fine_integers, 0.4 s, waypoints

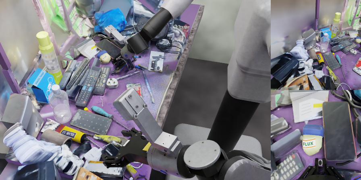R 569 -165 13, 52 -33 -79, -53 -85 0, 9. L 357 428 289, 74 -31 -59, -38 -92 1, 70. Camera 233 707 818, 17 -65 -74, -97 -25 -1
56904,-16463,1322,27019,-7741,9307,891,35653,42772,28931,26028,-5108,13102,7040

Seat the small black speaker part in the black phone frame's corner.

57463,-15813,1130,27066,-7618,9408,728,35653,42772,28931,26028,-5108,13102,7040
